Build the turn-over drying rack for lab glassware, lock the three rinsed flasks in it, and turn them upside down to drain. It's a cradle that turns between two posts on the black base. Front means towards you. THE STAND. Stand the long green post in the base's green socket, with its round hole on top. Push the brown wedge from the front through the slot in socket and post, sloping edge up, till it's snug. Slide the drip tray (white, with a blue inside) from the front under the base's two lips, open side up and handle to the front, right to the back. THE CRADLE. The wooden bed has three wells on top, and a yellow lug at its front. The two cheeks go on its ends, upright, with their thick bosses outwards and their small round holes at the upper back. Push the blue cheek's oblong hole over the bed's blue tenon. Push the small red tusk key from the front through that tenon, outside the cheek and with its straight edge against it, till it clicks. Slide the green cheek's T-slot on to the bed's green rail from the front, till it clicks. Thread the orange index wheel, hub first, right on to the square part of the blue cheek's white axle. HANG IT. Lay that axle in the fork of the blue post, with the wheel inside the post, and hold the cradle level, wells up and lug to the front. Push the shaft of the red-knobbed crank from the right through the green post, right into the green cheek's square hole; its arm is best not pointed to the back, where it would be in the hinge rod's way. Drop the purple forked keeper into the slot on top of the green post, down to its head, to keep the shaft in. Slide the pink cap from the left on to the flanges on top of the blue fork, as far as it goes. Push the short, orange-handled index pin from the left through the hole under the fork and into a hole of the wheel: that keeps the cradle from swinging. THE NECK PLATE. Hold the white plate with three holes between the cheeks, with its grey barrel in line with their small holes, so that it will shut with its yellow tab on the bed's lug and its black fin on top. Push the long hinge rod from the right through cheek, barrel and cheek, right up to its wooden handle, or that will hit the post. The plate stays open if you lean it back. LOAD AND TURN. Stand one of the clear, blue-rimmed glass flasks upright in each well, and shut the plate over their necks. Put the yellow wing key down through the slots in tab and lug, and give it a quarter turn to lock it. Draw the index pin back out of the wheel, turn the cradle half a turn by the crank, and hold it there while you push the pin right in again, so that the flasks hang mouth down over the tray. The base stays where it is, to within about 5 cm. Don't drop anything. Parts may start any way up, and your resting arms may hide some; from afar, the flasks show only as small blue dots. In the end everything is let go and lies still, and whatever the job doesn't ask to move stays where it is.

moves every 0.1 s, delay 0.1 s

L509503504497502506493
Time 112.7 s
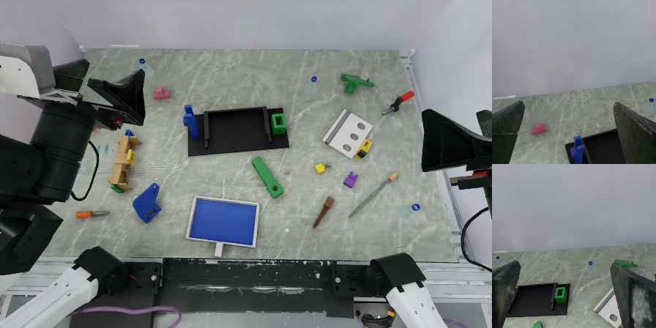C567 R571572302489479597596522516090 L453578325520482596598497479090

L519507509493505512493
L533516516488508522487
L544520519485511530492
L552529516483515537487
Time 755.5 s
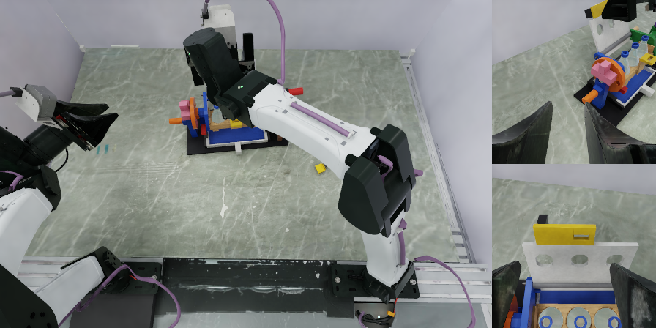C567 R488627374491536593599498511089 L430623336562501579579500438032

R495494505502499502500
R496494504501499502500
R496495504
R496495504
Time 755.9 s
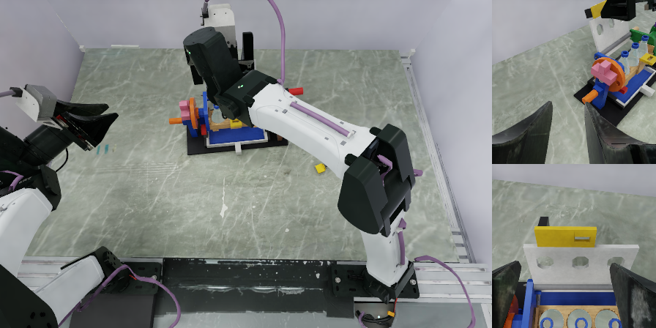C567 R488627374490535593599498511089 L430623336562501579579500438032

R497496503
R497497503
R498498503
R498498503
R498498503
R498498503
R498498503
R498498502
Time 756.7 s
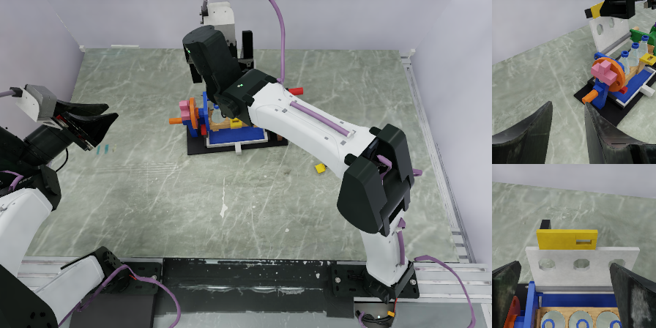C567 R487626375490535593599499511089 L430623336562501579579500438032

R499499501
hold
hold
hold
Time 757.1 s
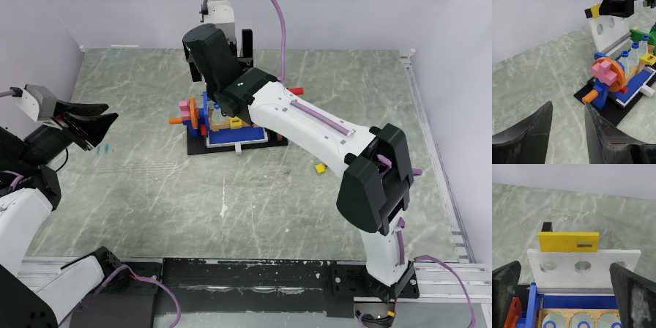C567 R487626375489535593599500511089 L430623336562501579579500438032

R499502505
R499504510
R499506516
R500509517
R500507512
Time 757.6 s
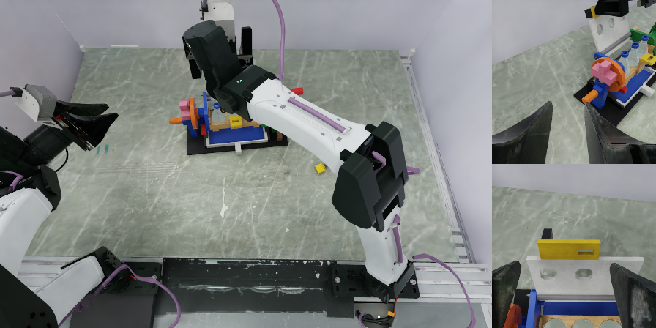C567 R487627378489534593599500511089 L430623336562501579579500438032

R499505510500499500500
R498503508
R497501509
R499501507
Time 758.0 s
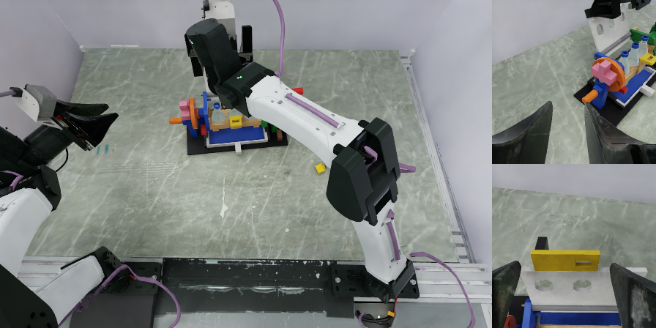C567 R487629382489535593599500511089 L430623336562501579579500438032

R499501507
R499501507
R498501508
R498502508
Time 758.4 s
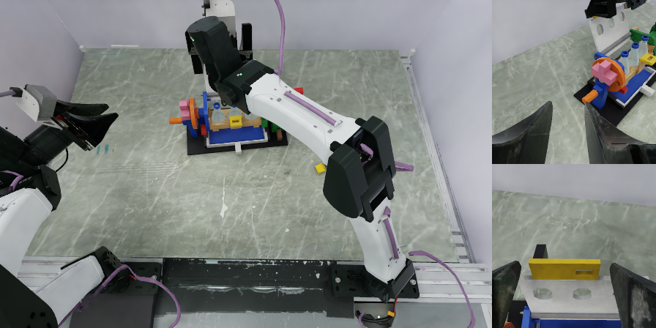C567 R487629384489535593599501512089 L430623336562501579579500438032

R499503505
R499502502
hold
hold
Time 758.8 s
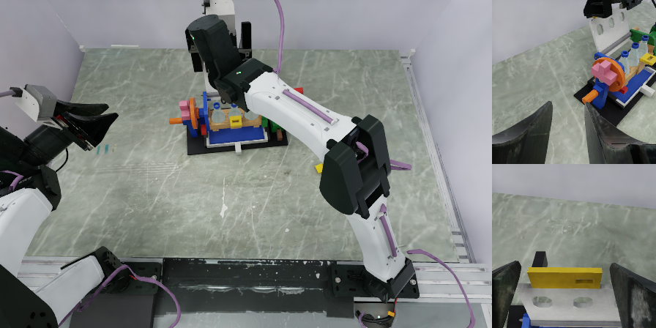C567 R486630386489534593599501512089 L430623336562501579579500438032

hold
R500500500500500500494
R500500500500500500494
R500500500500500500488
R500500499500500500488
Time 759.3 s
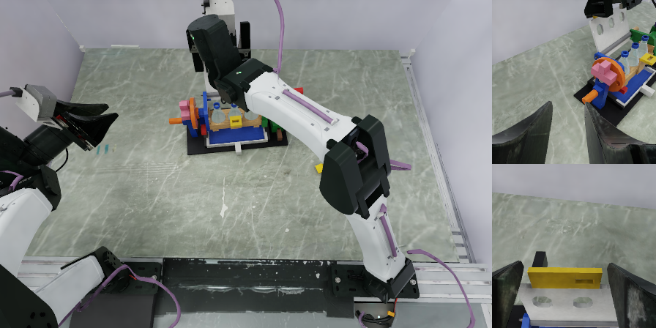C567 R486630386489534593599501512083 L430623336562501579579500438032

R500500500500500500488
R500500500500500500488
R500500500500500500488
R500500499500500501488
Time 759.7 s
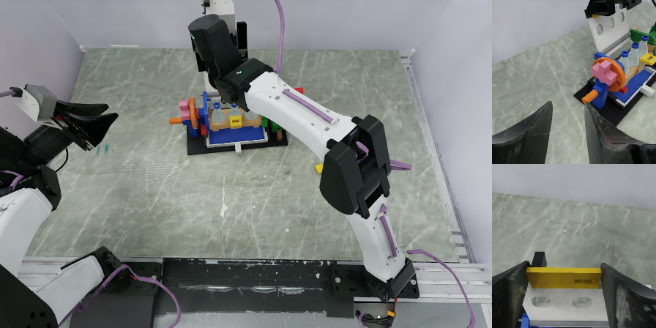C567 R486630386489534593599500512068 L430623336562501579579500438032

R499500499500500501488
R499500499500500501494
R499500499500500501494
R499500499500500501494
